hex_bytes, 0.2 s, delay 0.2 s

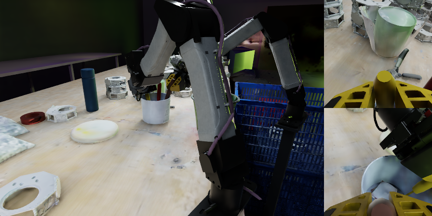R 35 199 782, -70 41 -58, -69 -21 69, 17. L -74 209 816, 4 35 93, 97 -25 6, 17. Camera 342, 0 35 94, 100 0 0

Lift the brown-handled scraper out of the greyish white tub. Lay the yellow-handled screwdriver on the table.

91F81774F80A7ED80FFA18DB82D7C587270B78AF92
